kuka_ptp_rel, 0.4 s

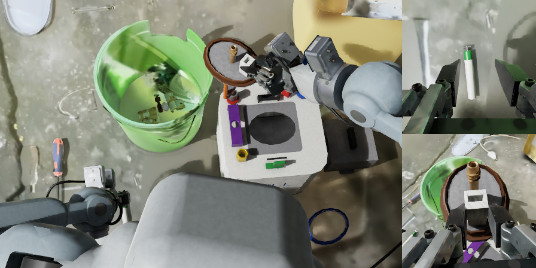R joints 59 33 -91 123 101 -28 0, 452 -8 558, 39 66 -65, 86 -51 -1, 22. L joints 61 -20 34 -121 -103 -2 -53, 223 271 135, 27 3 -96, 30 -95 6, 38. Camera -5 9 1450, 32 5 -95, 16 -99 0

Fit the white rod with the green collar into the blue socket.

R: GRIP(0.0)
L: PTP_REL {A1 -0.61, A2 -3.61, A3 0.06, A4 3.56, A5 -3.30, A6 1.95, A7 -2.32}
L: GRIP(37.9)
